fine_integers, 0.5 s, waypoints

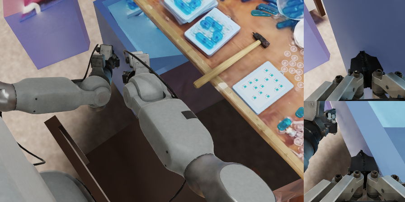R 442 242 -161, 29 53 -80, 88 -48 0, 0. L 460 442 -301, 55 63 -55, 75 -66 0, 0. Camera 171 -198 777, 24 32 -92, 80 -60 0
44242,24206,-16123,-23277,-13787,-7885,0,45996,44166,-30063,-22508,-10143,-12062,0

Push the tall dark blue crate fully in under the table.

42778,24178,-16502,-23223,-13855,-7562,0,46021,44042,-30024,-22512,-10146,-12089,0
